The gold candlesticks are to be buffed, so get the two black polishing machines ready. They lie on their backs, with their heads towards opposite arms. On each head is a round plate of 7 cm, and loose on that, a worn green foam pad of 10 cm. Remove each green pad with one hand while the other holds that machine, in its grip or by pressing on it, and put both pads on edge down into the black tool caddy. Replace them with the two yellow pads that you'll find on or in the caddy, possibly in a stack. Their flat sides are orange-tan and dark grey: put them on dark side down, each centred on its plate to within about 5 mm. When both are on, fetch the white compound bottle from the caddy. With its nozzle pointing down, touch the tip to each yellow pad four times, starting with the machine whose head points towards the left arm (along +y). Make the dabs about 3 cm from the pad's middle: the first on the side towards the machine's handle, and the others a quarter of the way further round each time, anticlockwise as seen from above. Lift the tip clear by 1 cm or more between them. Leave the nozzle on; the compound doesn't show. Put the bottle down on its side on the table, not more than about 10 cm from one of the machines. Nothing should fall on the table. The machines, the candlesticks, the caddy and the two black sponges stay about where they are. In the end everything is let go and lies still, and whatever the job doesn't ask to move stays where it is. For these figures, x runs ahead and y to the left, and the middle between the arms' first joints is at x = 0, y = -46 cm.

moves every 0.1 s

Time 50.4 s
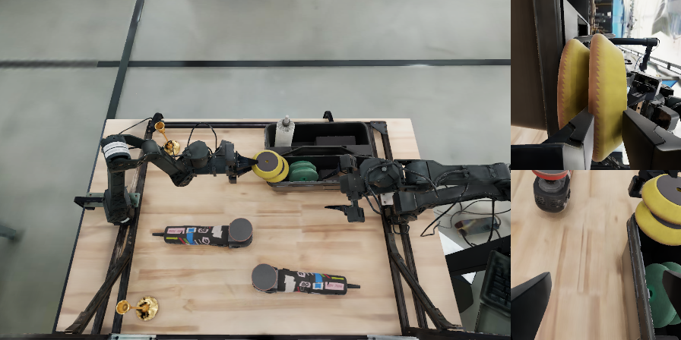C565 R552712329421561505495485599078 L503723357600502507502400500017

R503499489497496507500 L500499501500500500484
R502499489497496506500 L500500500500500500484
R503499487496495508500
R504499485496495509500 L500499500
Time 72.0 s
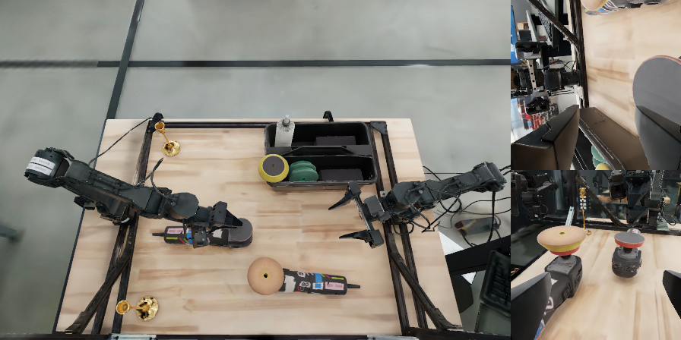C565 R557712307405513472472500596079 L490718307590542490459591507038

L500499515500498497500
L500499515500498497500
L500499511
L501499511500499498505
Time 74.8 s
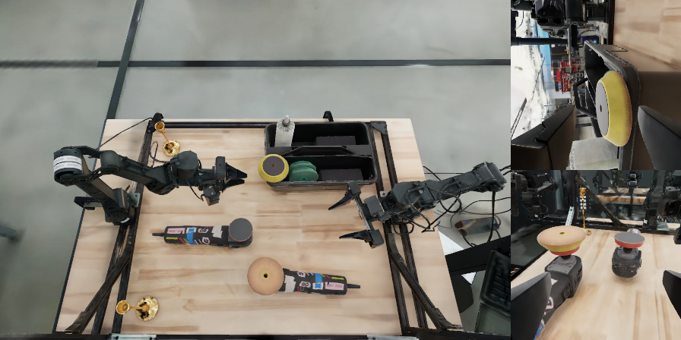C565 R557712307405513472472500596079 L494721344598521506479598499043

L503503509500499498500
L503504510500498498500
L503504509501498498500
L503504508500499498500
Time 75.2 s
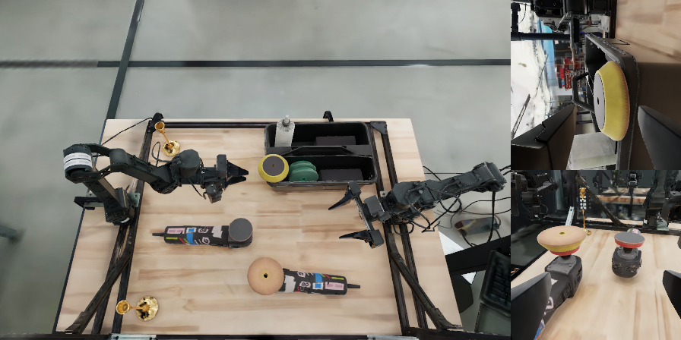C565 R557712307405513472472500596079 L495723348598518508482598500043

L503503508
L502502507500499498500
L502502506
L501502505
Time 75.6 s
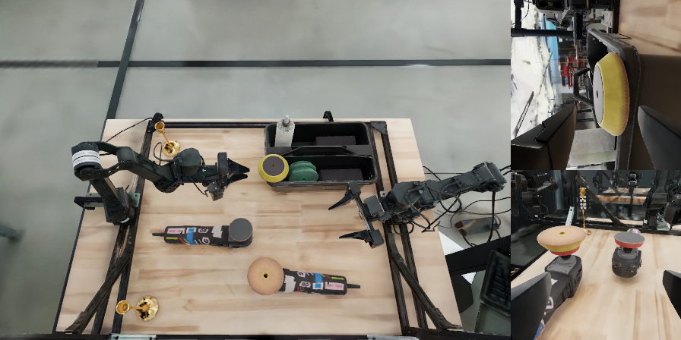C565 R557712307405513472472500596079 L496724350598516509484599499043

L502502505500500499500
L501502505
L502501504500499499500
L501501503
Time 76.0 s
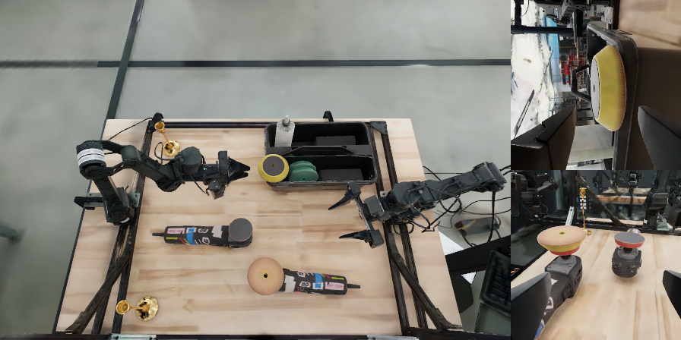C565 R557712307405513472472500596079 L496725352598515510485599499043

L501502504
L501502504500500499500
L502502504
L502502504500499498500
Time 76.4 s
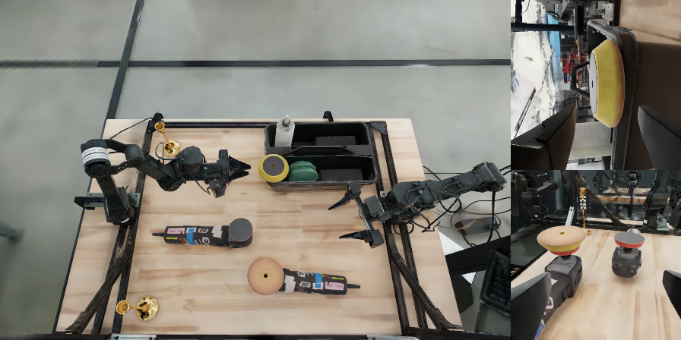C565 R557712307405513472472500596079 L496726354598514510486599499043

L502502504
L502502504
L501503504
L501502503
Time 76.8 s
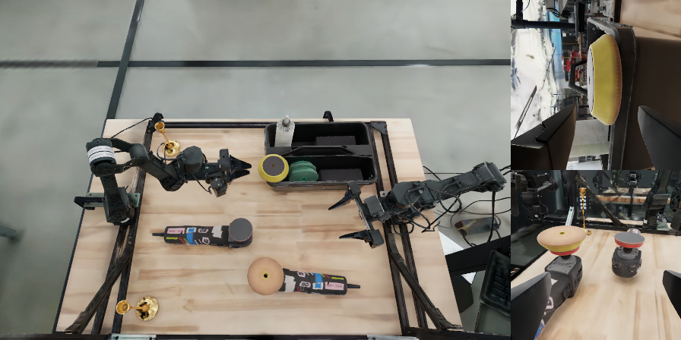C565 R557712307405513472472500596079 L497727355598513511487599498043

L501500502
hold
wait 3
L503501500501500498500
L506501501501500497500
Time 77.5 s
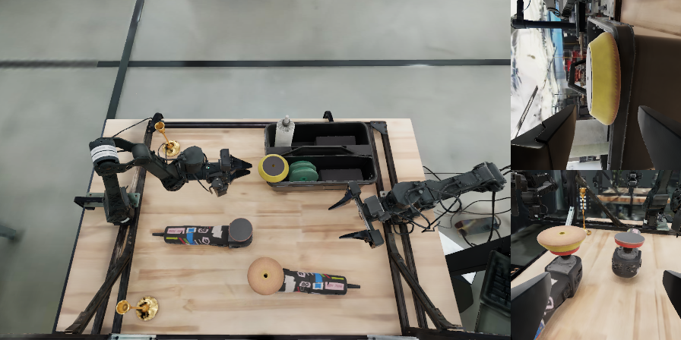C565 R557712307405513472472500596079 L498727356599512511488599499043

L510500501501500496500
L513500501500500495500
L513501501500500496500
L513501502
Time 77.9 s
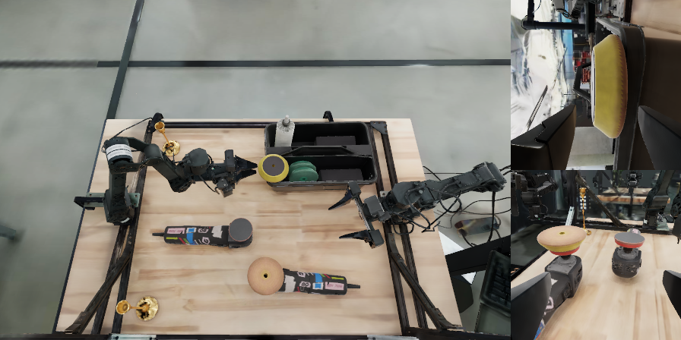C565 R557712307405513472472500596079 L503728356599506511494600499043

L514501502500500499500
L514499501
L513499501
L512500502
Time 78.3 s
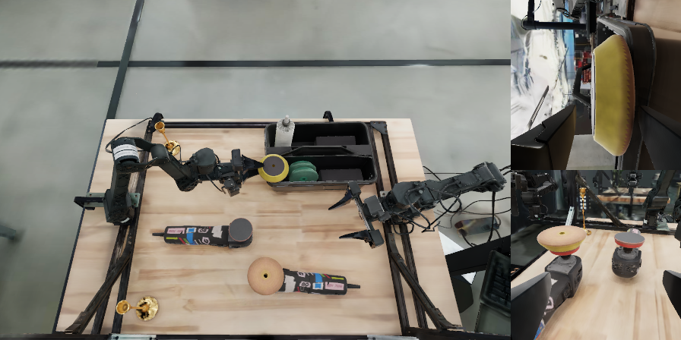C565 R557712307405513472472500596079 L508728357599506511494600499043

L508499501500500500493
L505499501500499500493
L502499500500500500469
L501499500500500499473
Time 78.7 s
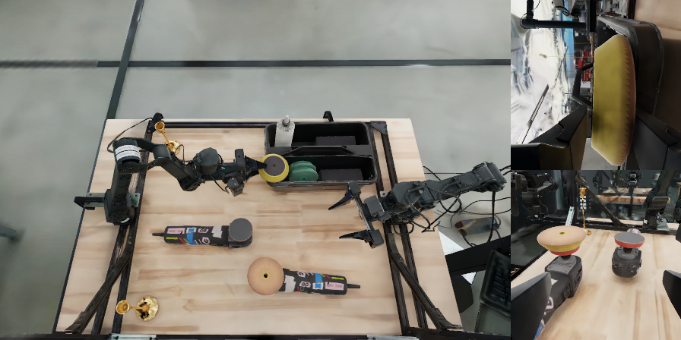C565 R557712307405513472472500596079 L510728357599506511494600499022

L500499500500500499474
L500499500500500500483
L500500499500500500484
L500500499500500500484
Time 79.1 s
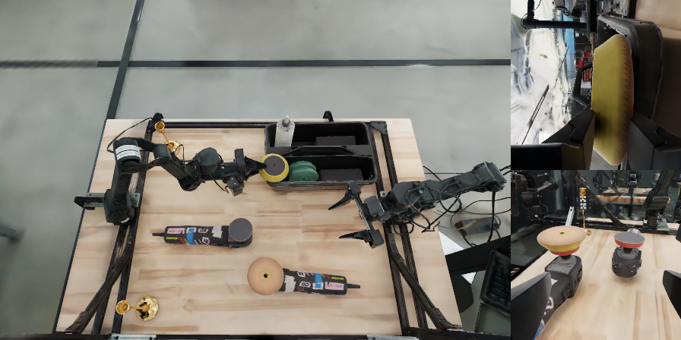C565 R557712307405513472472500596079 L510728357599505511495600499017

hold
L500499500
L500497500
L496489500
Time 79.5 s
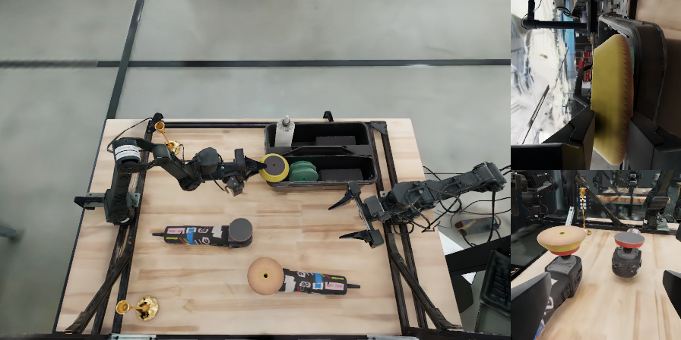C565 R557712307405513472472500596079 L509727357599505511495600499017

L492483499
L487478497499500500490
L484478496497501500490
L487483495491502500490
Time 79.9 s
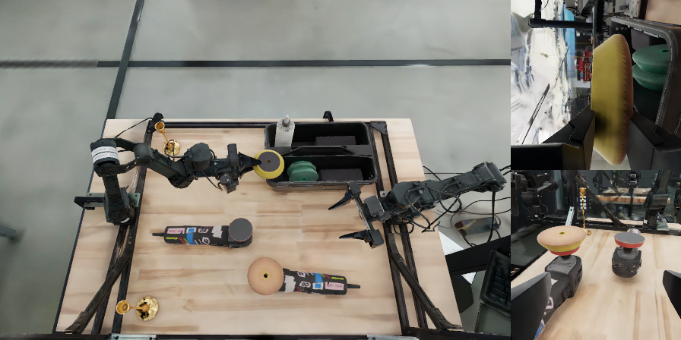C565 R557712307405513472472500596079 L505718356599505511495600496017

L491488494486502501490
L495492493483503501490
L496494493482503500490
L497495492482503500490
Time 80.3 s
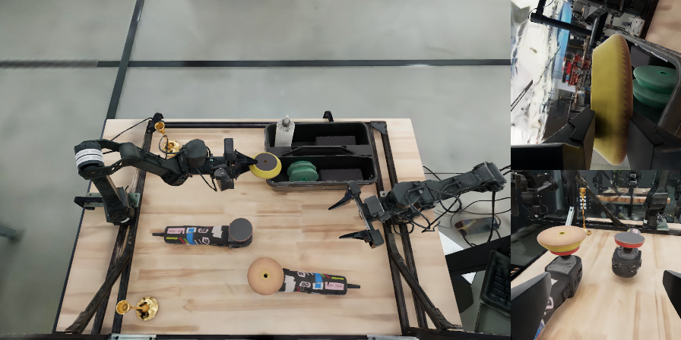C565 R557712307405513472472500596079 L502715354599508506494596473017

L497496493482503501490
L498497495487503501490
L499497497492502500490
L499498498497501500490
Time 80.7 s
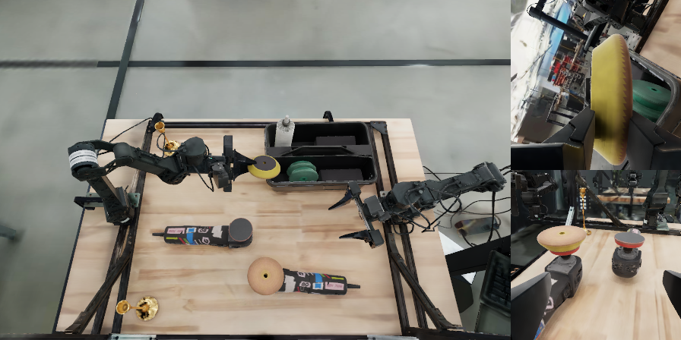C565 R557712307405513472472500596079 L502714352600509502492591458017

hold
hold
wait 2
L500500499499500500490
L500500499498500500490
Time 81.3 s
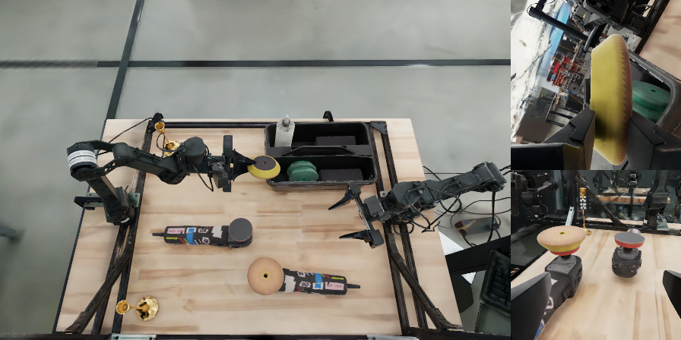C565 R557712307405513472472500596079 L501714352600510502492590457017

L500501497495500500490
L500500496492501500490
L499500494490502501490
L498500493488502501490
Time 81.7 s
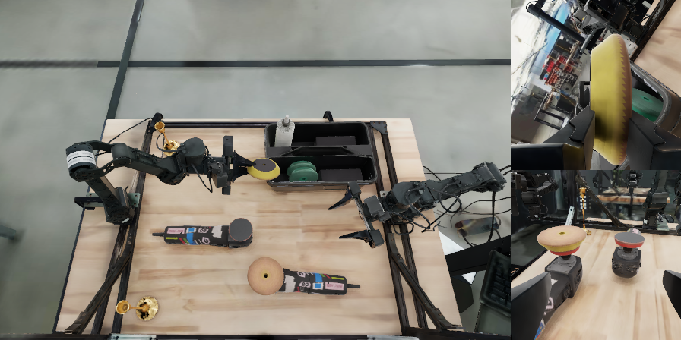C565 R557712307405513472472500596079 L501714350599510500491585448017

L499500491485502501490
L498501490483502502490
L498500489481502502490
L497501488480502503490
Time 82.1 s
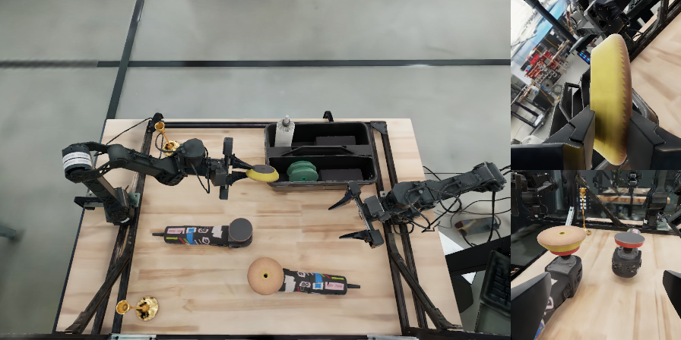C565 R557712307405513472472500596079 L500714346599512495488570430017

L497500486478502503490
L497501485477503504490
L496501485476503504490
L496501485475502505490
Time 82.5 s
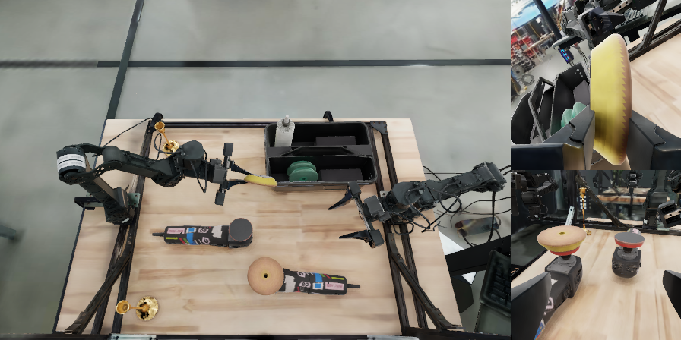C565 R557712307405513472472500596079 L499714340598515488483544412017

L495500484474502506490
L495501484473502506490
L494501484472502507490
L493501484472501508490
